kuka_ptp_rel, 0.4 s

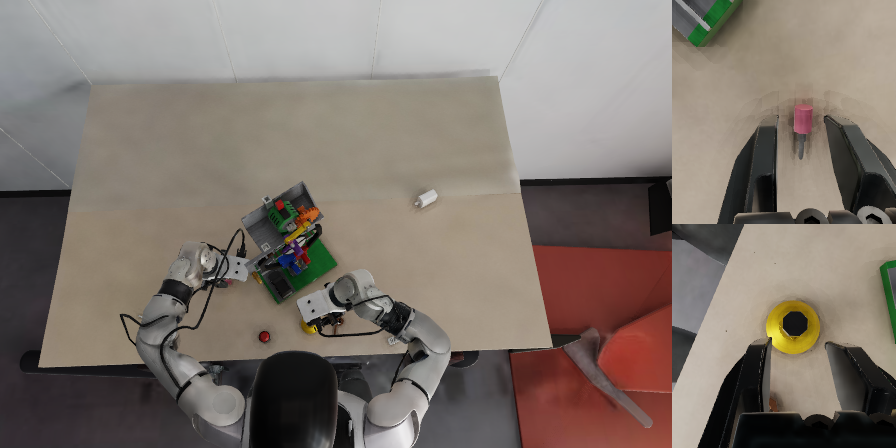R joints -58 -39 50 -11 7 32 75, 223 1 59, -23 44 -87, 88 47 0, 32. L joints -74 63 -81 30 -15 -2 -68, 310 225 25, -2 -19 -98, -99 13 -1, 26. Camera 26 -43 1092, 38 1 -92, 4 -100 1

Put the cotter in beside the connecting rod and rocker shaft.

R: GRIP(32.7)
L: PTP_REL {A1 0.30, A2 -0.52, A3 -0.15, A4 0.22, A5 0.07, A6 0.11, A7 0.51}
L: GRIP(26.5)
